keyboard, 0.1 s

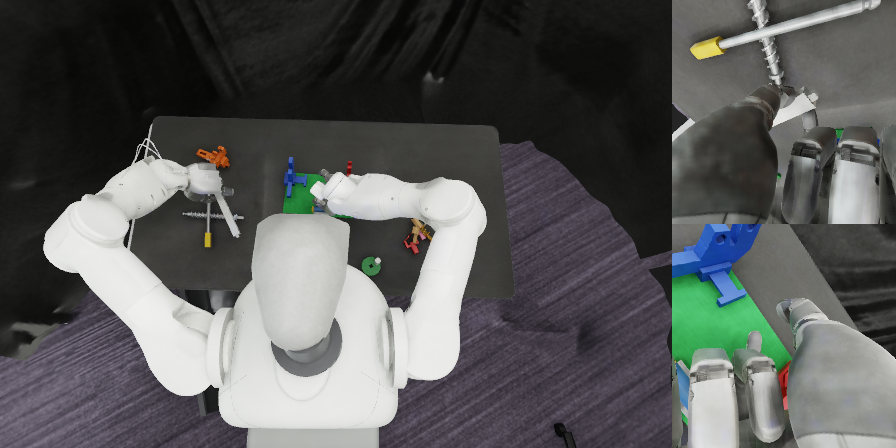R -28 1171 508, -57 40 72, -12 -90 41, 34, tips -40 -78 198, -37 -118 196, -17 -77 100, 3 -78 93, 23 -84 83. L -335 1143 439, 0 100 9, 89 -4 46, 18, tips -42 81 195, -41 107 195, -20 75 101, 1 77 96, 18 80 85. Camera 1240, 1 95 30, 100 -1 0

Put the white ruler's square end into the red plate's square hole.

R> z2 L> d5 r2 s3 k2 q3 l1 x18
